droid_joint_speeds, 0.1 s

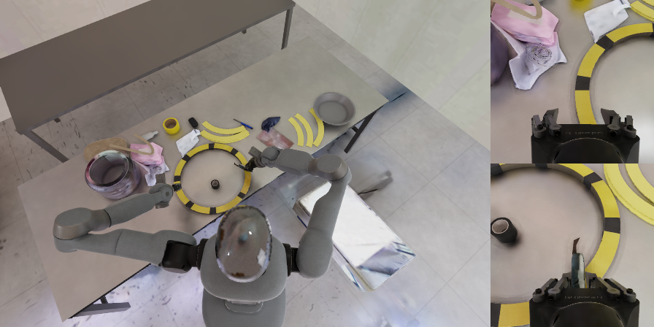R joints 25 72 -97 78 90 -25 -9, 557 37 60, 21 45 -87, 90 -43 0, 23. L joints 75 14 0 -124 -124 7 -39, 390 423 113, 48 14 -87, 26 -96 -1, 71. Camera -115 -12 1431, 45 3 -89, 6 -100 0

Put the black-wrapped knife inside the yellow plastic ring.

[-0.08, 0.27, 0.14, 0.02, 0.19, -0.11, 0.29, 1.00, 0.00, 0.00, 0.00, 0.00, 0.00, 0.00, 0.00, 0.29]
